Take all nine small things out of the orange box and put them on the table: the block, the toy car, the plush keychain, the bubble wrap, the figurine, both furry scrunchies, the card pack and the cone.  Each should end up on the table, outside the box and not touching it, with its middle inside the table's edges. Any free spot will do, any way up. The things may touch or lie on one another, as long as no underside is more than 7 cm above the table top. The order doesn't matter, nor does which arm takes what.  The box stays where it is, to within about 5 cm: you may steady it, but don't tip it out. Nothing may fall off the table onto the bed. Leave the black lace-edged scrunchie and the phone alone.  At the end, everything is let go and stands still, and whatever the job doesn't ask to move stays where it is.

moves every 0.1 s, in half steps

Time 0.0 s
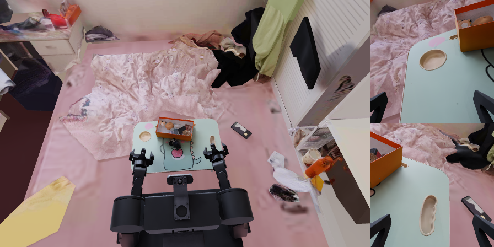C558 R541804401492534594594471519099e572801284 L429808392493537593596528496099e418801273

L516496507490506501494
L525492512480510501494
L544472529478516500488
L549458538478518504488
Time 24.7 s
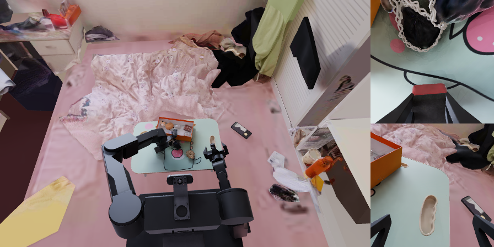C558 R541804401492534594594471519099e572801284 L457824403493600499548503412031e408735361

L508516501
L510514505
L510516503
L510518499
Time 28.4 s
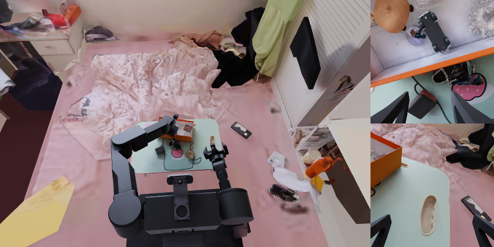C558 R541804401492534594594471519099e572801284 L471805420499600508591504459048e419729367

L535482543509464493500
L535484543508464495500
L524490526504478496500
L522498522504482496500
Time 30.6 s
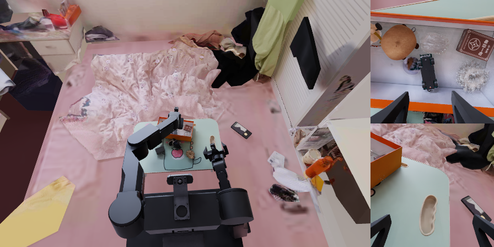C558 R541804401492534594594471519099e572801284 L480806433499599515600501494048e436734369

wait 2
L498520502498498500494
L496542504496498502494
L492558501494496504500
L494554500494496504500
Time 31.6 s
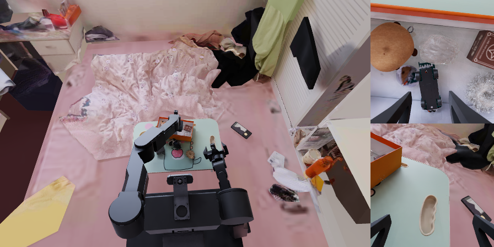C558 R541804401492534594594471519099e572801284 L479818434499599512600502497042e443739368

L498522498
L500518502
L500516502
L502516500
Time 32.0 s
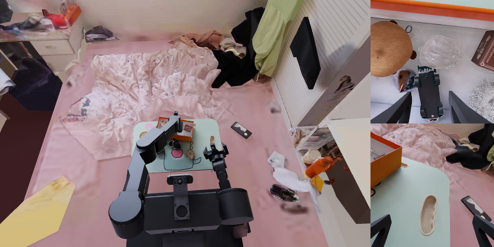C558 R541804401492534594594471519099e572801284 L479821435499599512600502497042e446740368

L502516500
L500514500
L500512500
L502508500
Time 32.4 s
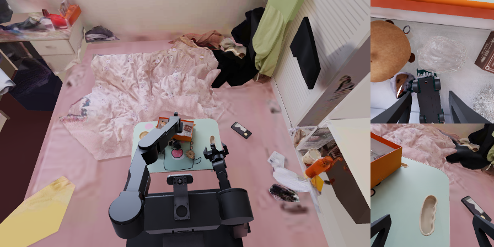C558 R541804401492534594594471519099e572801284 L479824435499599512600502497042e448741368

L502504498
L504502498
L504502498
L504502498
L504502498
L504502498
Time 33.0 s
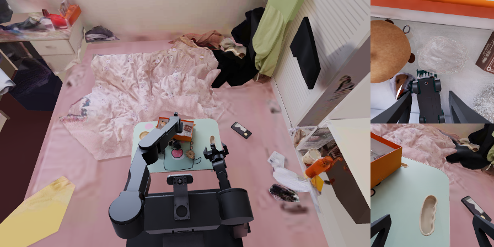C558 R541804401492534594594471519099e572801284 L479824435498599512600502497042e448741368

hold
hold
hold
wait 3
L498500500500500500494
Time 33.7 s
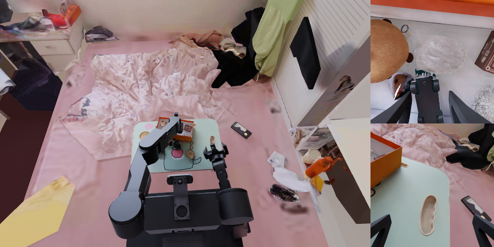C558 R541804401492534594594471519099e572801284 L479824435498599512600502497041e449742368

L498500500500500500494
L500500500500502500488
L500500500500502500488
L498500500500500500488
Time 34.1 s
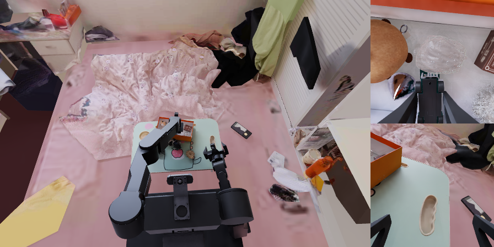C558 R541804401492534594594471519099e572801284 L479824435498599512600502496029e449742368

L498500500500500500488
L498500500500500500494
L498500500500500500494
L500484504500500500494
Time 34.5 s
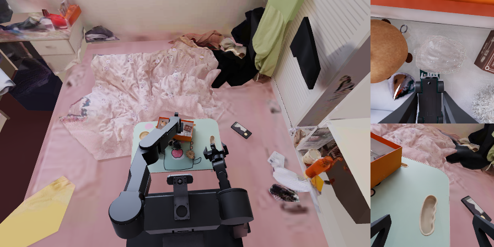C558 R541804401492534594594471519099e572801284 L479824434498599511600502496028e448741368

L502468504500500500504
L501434512
L499410520
L498382534506502500500
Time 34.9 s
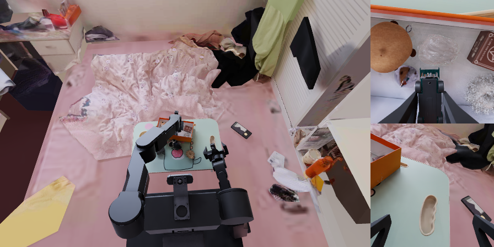C558 R541804401492534594594471519099e572801284 L480818433498600509600503497028e445739368

L500376532506502498500
L496394494506502498500
L487410459
L485452437502508498500
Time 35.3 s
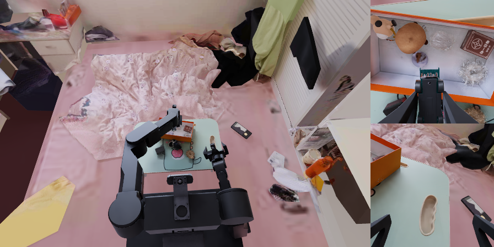C558 R541804401492534594594471519099e572801284 L477799430497599510600503500028e433729370

L493482431504510498500
L497500426502508498500
L500502448502508498500
L492514447500506500500
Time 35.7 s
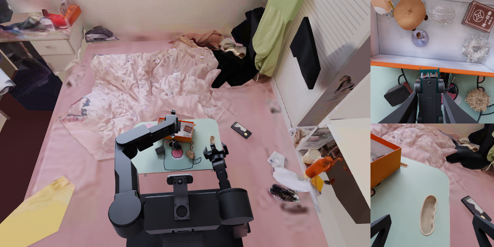C558 R541804401492534594594471519099e572801284 L476798420499599511600502496028e423730368

L488514439
L483514425
L488512445
L492512445500506498500
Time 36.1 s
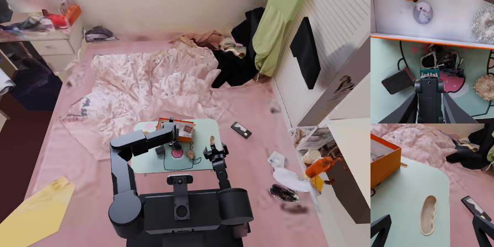C558 R541804401492534594594471519099e572801284 L473802408498599511600503496028e415734365

L488512441
L481518424
L486514447
L493524457
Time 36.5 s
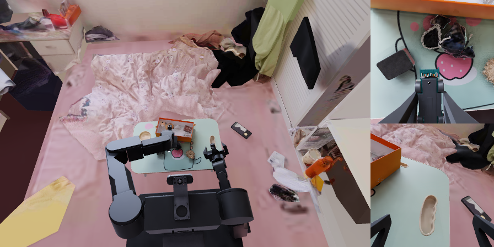C558 R541804401492534594594471519099e572801284 L471805397498599512600502495028e410738361

L491538461
L486552449
L487554463
L493544485
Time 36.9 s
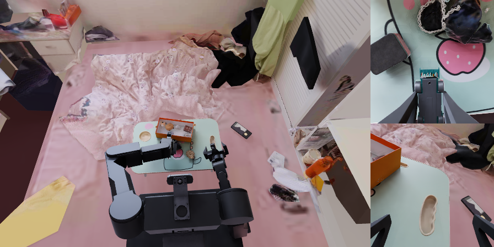C558 R541804401492534594594471519099e572801284 L470815390499599511600502494028e408746358

L494538498
L492532501
L494526504
L496512506
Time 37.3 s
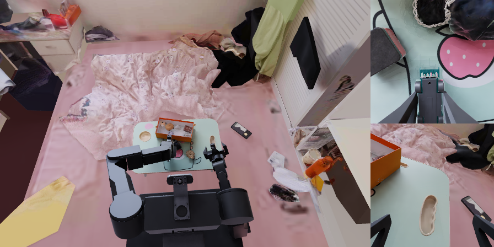C558 R541804401492534594594471519099e572801284 L469821389499599511600502494028e408750356

L496512506
L497512508
L498514506
L500514504
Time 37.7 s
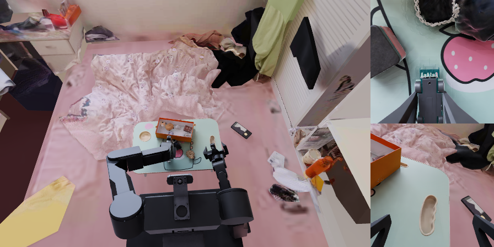C558 R541804401492534594594471519099e572801284 L468824389498599511600502494028e408751356

L502512506
L504510506
L504506504
L502506500
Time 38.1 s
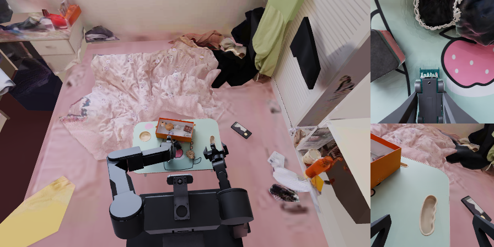C558 R541804401492534594594471519099e572801284 L469825389498599512600502494028e408752355

L502506500
L502506500
L502506500
L502506500
L500506498
L500504498
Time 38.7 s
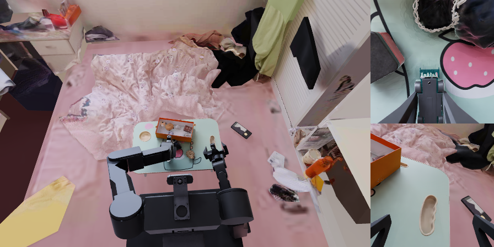C558 R541804401492534594594471519099e572801284 L469825390499599512600502495028e409752355

L500504496
L500504496
L500504496
L498504498
L498504498
L498504498498500502527
L498504496498500502527
L500500500500502500519
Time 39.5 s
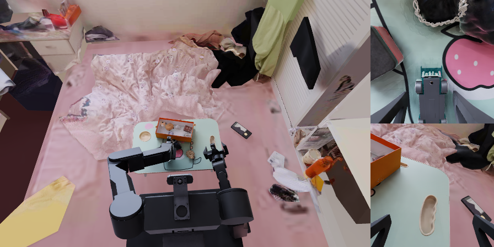C558 R541804401492534594594471519099e572801284 L468827389498599511600503495053e409753355

L504490506
L501488508
L501488508
L500494504
L500480504
L500464504
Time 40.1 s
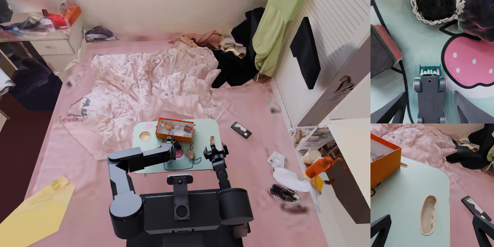C558 R541804401492534594594471519099e572801284 L469826388498599510600502495054e409753355

L503434512506502500500
L503414516508502499500
L513412545518502497500
L517420571526500498500
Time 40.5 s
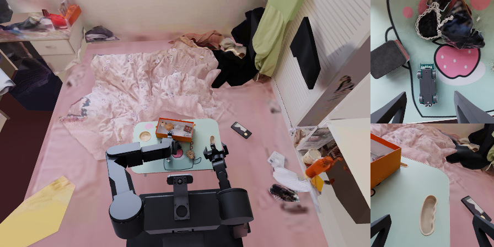C558 R541804401492534594594471519099e572801284 L471811393499598517600502494054e409745359

L520448580528500498500
L528464580528500496500
L527480574524498496500
L514488551514498499500
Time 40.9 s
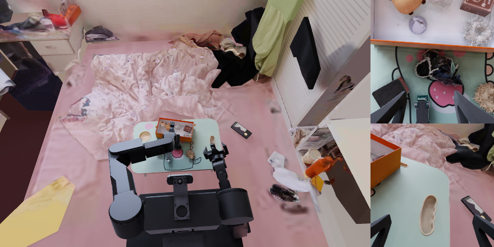C558 R541804401492534594594471519099e572801284 L475804408501594535600501494054e412743361

L512490551514498499500
L517486563522498498500e522518502
L523484574524496496500e530522502
L519498543512498497500
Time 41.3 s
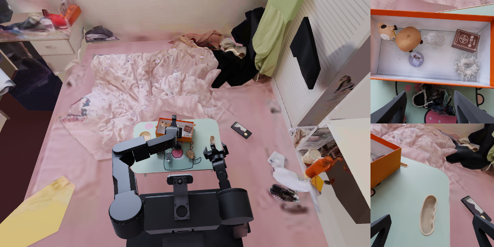C558 R541804401492534594594471519099e572801284 L479799420503587549600501494054e416743362

L510516533506498498500
L505516540510498499500
L505516540508496499500
L508516531506496500500
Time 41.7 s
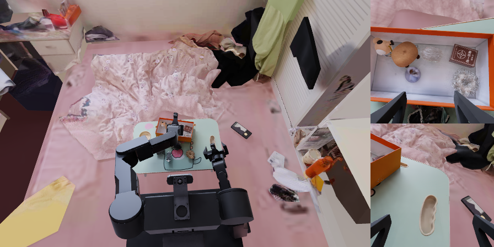C558 R541804401492534594594471519099e572801284 L481801428503583555600500494054e420745363

L506514525506498500500
L505512514
L499518508
L499520508
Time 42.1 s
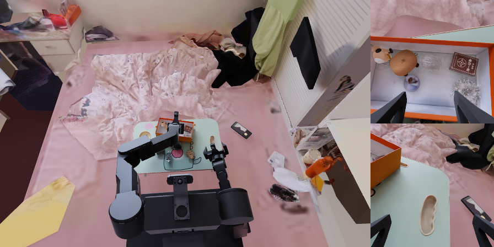C558 R541804401492534594594471519099e572801284 L482801431503582558600501493054e422746363

L502522506
L502522506
L502520506
L500518506
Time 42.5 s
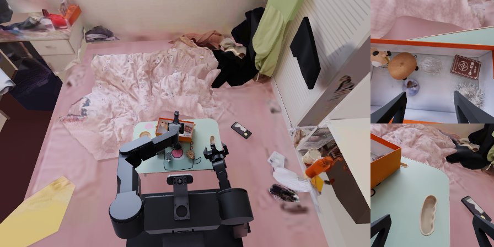C558 R541804401492534594594471519099e572801284 L482804433503582558600501493054e423747363

L502514502e506518494
L502512498e502518494
L504514494
L502512494
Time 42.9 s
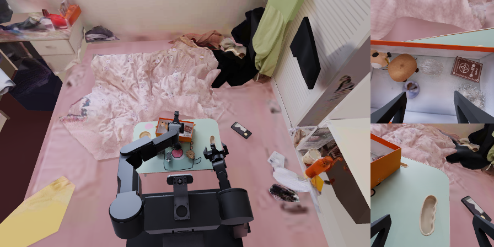C558 R541804401492534594594471519099e572801284 L482804434502581558600501494054e424749363

L502510496
L502508496
L502504498
L500500500
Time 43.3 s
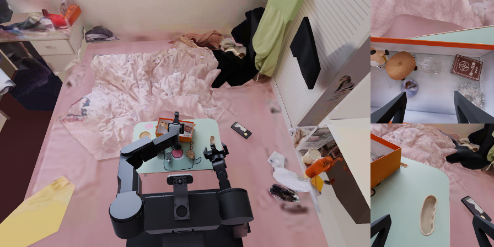C558 R541804401492534594594471519099e572801284 L482805433503582557600501494054e424749362

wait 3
L501526512502500498500
L500550526
L496570526
L492566525
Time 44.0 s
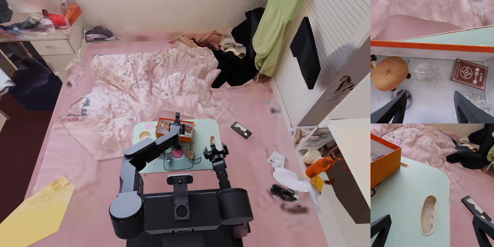C558 R541804401492534594594471519099e572801284 L484812437505581558600500492054e428753362

L491538519
L491530519
L495526520
L497524514
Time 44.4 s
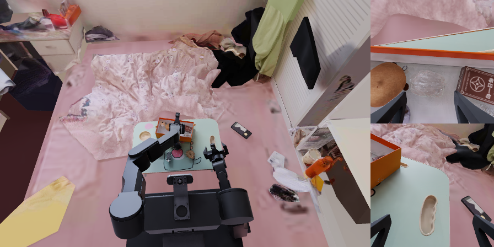C558 R541804401492534594594471519099e572801284 L483819442504581558600500493054e434754362

L495522510
L495520510
L495518510
L497516508
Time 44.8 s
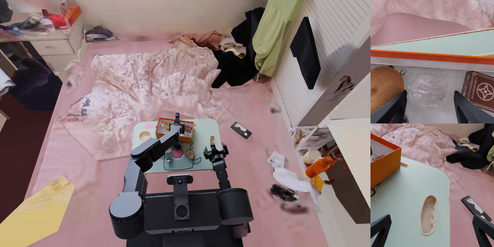C558 R541804401492534594594471519099e572801284 L483822444504581558600500493054e437755362

L499514508
L500512506
L500512506
L498512506
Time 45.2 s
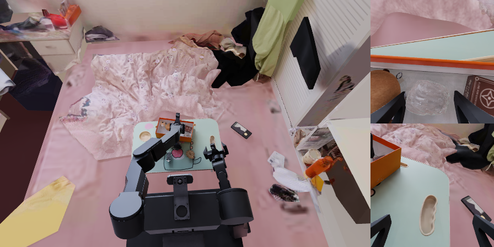C558 R541804401492534594594471519099e572801284 L483824445504581558600500493054e439755362

L498508504
L496504502
hold
hold
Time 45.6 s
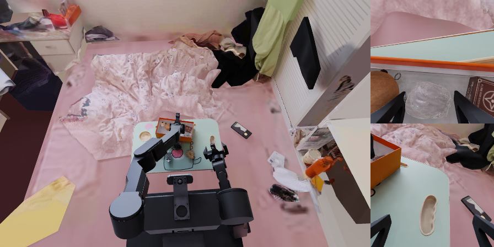C558 R541804401492534594594471519099e572801284 L483825446503581558600500494054e440755362

hold
L498502500500500500494
L498500500500500500494
L498500500500500500488
L500500500500500500488
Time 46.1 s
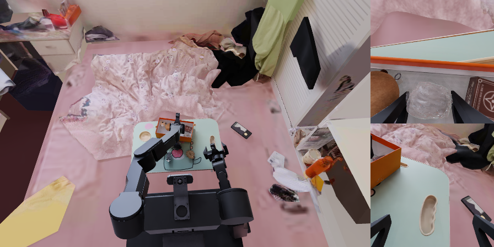C558 R541804401492534594594471519099e572801284 L483825446504581558600500494046e440755362

L498500500500500500488
L500500500500500500488
L500500500500500500494
L500500500500500500494
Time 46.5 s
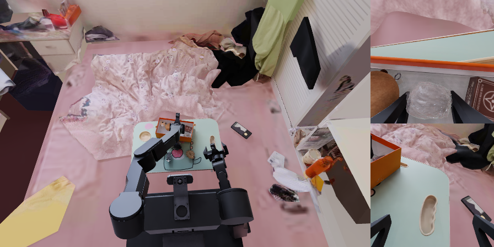C558 R541804401492534594594471519099e572801284 L483825446504582558600500494045e440755362

L500486500500500500494
L498472498500500500504
L502440498
L496418502
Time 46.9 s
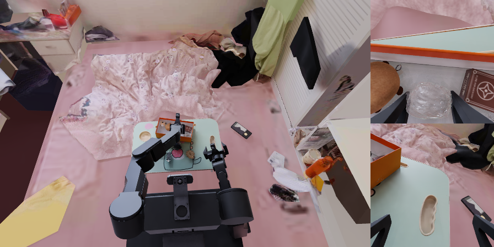C558 R541804401492534594594471519099e572801284 L483822442503584555600499496046e436754362

L482396499508504501500
L471384492510504501500
L456416477508506501500
L446448468506506500500
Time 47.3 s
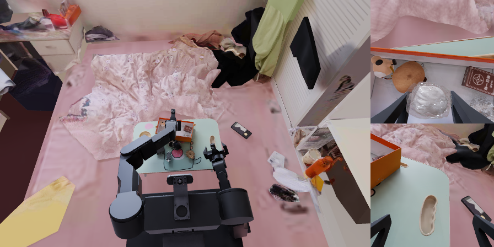C558 R541804401492534594594471519099e572801284 L477808440503582557600499496046e424749362

L445468462504506502500
L443478462504504502500e424508468
L443484460e428512465
L443496452
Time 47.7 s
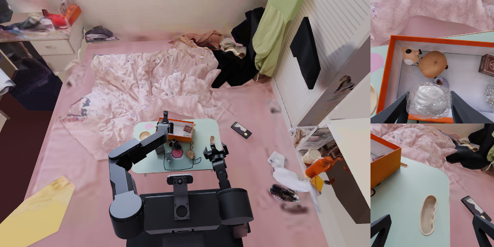C558 R541804401492534594594471519099e572801284 L464803432503582558600500495046e409749357

L460496469
L458488475
L452486468
L437490455
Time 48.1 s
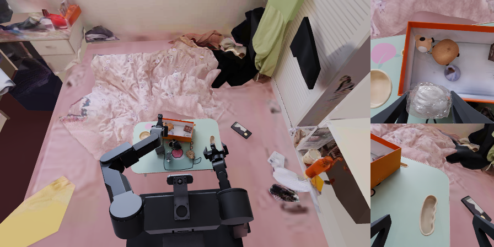C558 R541804401492534594594471519099e572801284 L455802426504581558600500494046e399750351

L448496470
L456492473
L460488467
L439490455
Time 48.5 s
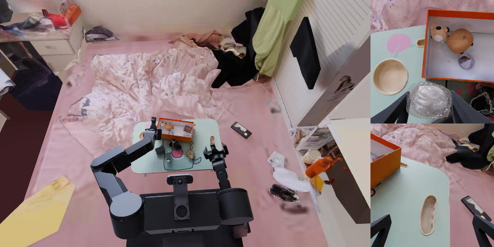C558 R541804401492534594594471519099e572801284 L446802420504581558600500494046e390749345

L444496470e455502457
L458506471e465510459
L464514469
L447522460
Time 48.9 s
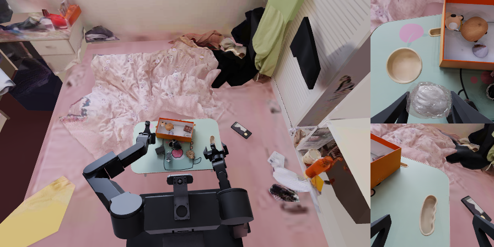C558 R541804401492534594594471519099e572801284 L437804414504581558600500493046e383751337

L446542472
L473554484
L493558487
L492558493
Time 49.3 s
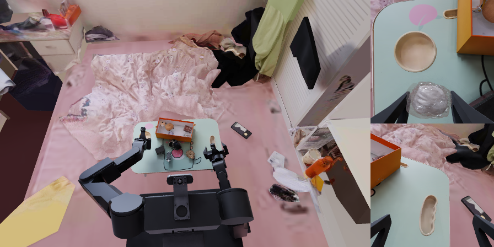C558 R541804401492534594594471519099e572801284 L431813410503581558600500494046e379753331

L500546502
L504542502
L502536500
L500530502
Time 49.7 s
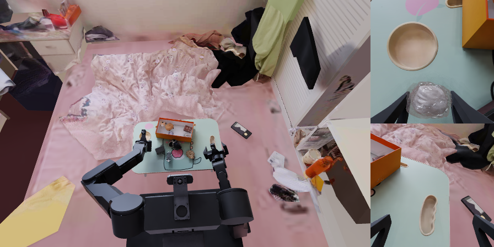C558 R541804401492534594594471519099e572801284 L431820410503581558600500494046e381757331

L502516502e508516495
L504514502e508516495
L506514502
L504518502
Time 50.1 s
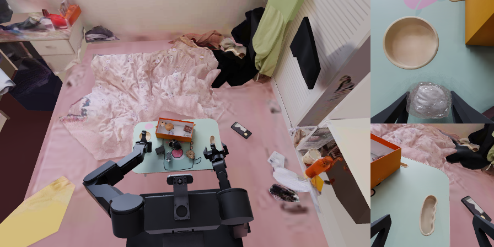C558 R541804401492534594594471519099e572801284 L431824410503581558600500494046e382759330

L504516502
L502518502
L502514502
L502508502
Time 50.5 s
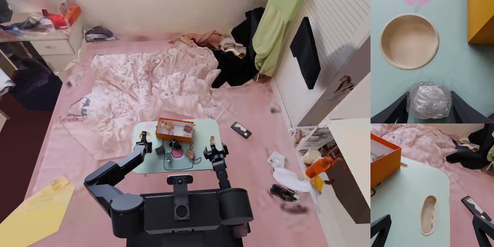C558 R541804401492534594594471519099e572801284 L431826411503581558600500494046e383760330

L502506498
L502506498
L504506498
L504506498
L504506498
L502504498
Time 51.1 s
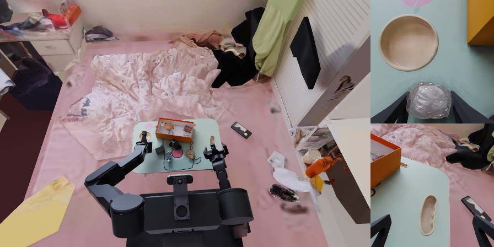C558 R541804401492534594594471519099e572801284 L431826411503581559600500495046e383760330

L500504496
L500504498
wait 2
L500502498500500500529
L500502498500500500529
L500498500500502500520
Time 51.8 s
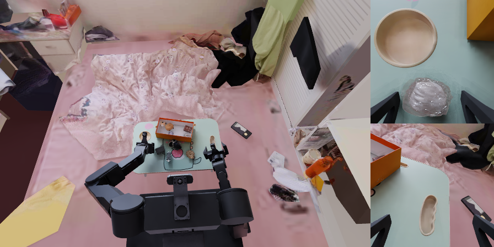C558 R541804401492534594594471519099e572801284 L432827410504581558600500494070e384761330

L498492506
L495492508
L494492506
L494492506
L494478504
L496466500
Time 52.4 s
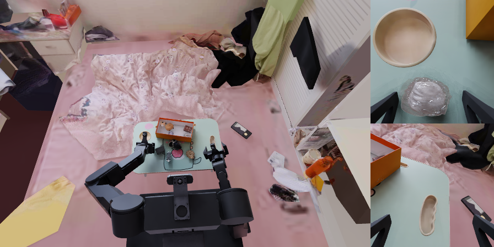C558 R541804401492534594594471519099e572801284 L432827410504582557600499494073e383761330

L502440500500498500500
L506412506
L528388526504498496500
L544384533500494496500
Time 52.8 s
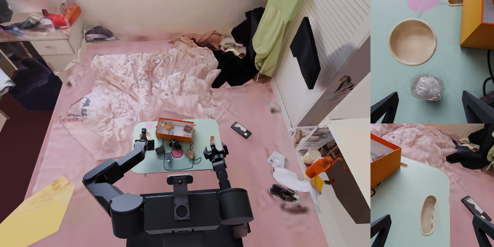C558 R541804401492534594594471519099e572801284 L432815410500585553600500500073e383756333

L569394549498490496500
L598404561496490494500e570480583
L600434559496492494500e581490578
L576462556494488494500
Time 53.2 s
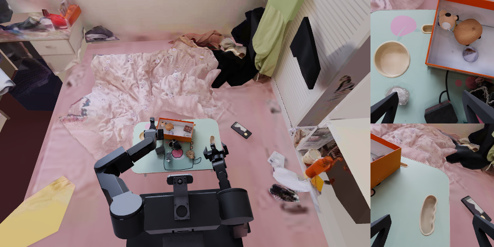C558 R541804401492534594594471519099e572801284 L447802417500587549600497506073e394753346

L550472552492484495500
L546476557494484498500
L562486555492486495500
L563492549492486497500
